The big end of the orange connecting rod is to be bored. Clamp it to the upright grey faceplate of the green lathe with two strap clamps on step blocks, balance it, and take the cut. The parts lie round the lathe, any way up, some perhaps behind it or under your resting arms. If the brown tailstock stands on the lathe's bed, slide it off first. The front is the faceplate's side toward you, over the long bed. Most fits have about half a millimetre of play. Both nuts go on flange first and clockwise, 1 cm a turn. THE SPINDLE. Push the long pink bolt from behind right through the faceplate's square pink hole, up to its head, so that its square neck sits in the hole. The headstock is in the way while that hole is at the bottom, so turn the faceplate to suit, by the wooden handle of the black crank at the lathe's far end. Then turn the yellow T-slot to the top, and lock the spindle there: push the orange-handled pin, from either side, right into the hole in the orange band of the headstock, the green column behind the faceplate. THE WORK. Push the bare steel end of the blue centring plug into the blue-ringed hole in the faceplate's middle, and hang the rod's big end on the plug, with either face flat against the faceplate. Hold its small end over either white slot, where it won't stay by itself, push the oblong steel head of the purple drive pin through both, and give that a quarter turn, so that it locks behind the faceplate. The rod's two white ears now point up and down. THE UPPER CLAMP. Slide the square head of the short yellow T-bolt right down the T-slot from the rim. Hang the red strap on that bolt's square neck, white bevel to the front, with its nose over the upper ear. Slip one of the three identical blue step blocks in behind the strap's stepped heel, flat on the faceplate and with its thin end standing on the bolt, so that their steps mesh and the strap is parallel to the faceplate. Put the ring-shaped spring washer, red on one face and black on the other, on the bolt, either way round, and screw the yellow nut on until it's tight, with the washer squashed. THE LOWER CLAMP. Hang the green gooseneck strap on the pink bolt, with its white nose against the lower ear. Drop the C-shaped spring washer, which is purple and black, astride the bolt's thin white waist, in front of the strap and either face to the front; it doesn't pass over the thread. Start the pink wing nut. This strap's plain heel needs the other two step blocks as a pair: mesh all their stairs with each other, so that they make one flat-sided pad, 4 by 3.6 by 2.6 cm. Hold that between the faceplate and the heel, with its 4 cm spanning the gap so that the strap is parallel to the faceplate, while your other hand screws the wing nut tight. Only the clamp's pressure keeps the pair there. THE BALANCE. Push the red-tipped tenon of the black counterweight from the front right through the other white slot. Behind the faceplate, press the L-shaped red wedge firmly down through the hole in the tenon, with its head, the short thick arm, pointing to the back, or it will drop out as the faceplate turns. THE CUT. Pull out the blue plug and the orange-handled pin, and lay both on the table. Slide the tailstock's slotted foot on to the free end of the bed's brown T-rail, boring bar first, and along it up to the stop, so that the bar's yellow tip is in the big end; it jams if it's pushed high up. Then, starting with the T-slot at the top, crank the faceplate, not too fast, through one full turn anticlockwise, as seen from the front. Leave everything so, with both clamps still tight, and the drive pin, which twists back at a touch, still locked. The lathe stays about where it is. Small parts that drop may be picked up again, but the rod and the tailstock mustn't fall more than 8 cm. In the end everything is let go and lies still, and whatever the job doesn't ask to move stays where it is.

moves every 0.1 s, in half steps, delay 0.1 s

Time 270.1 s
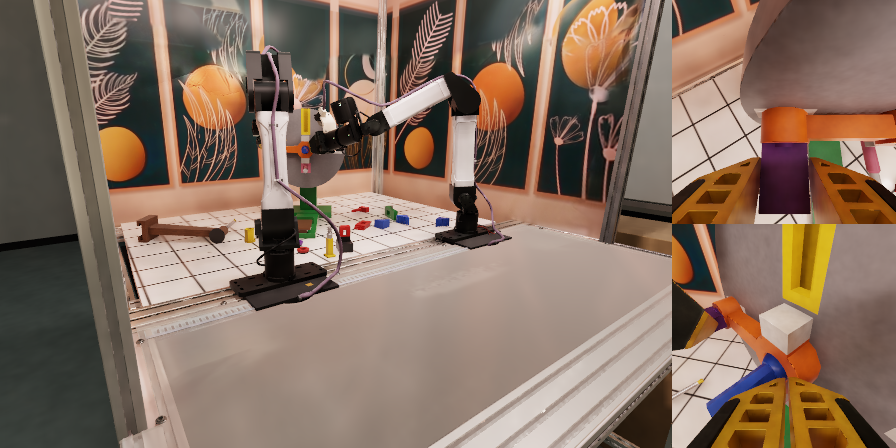C515 R478519554430527565568501573000 L449519552501573568600498500030

R509500510502506500500 L502502508
R509498510502506500500 L502502508
R509498510502506500500 L502502508
R509500510502506500500 L519498512501504489490
R509500512502506500500 L536492513505510478490
R509500510502506500500 L530490513504508468490
R509498510502506500500 L526488512505510455490
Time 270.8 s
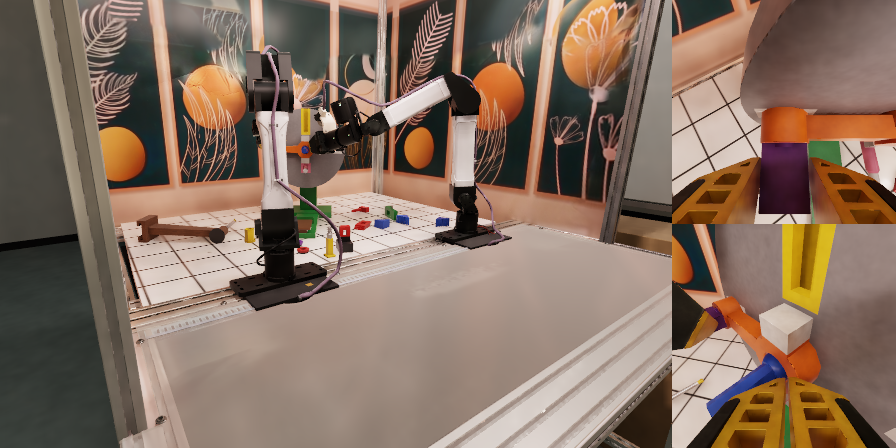C515 R478519554430527565568501573000 L449519552502573568600496501030

R509498510502506500500 L524486512505510447490
R509500510502506500500 L524484512506510443490
R509500510502506500500 L528484513506510443490
R509498512502506500500 L526482514506510443490
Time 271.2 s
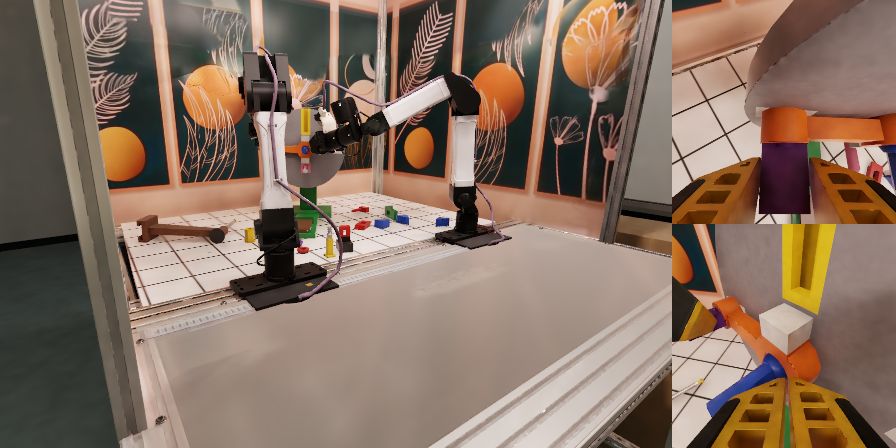C515 R478519554430527565568501573000 L449519552516571568597478501030

R509498510502506500500 L524480514506510443490
R509498510502506500500 L522478513506510443490
R509498510502506500500 L522476513508510442490
R509498512502506500500 L520476513508510442490
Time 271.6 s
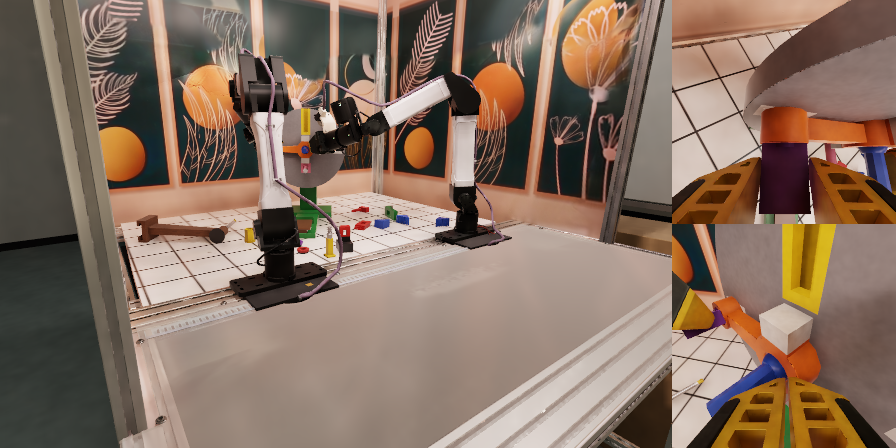C515 R478519554430527565568501573000 L449519552532566568590456501030

R509498512502506500500 L518474514508510442490
R509498510502506500500 L516474514510508444490
R509500510502506500500 L514472515510508444490
R509500512502506500500 L512472515513508445490
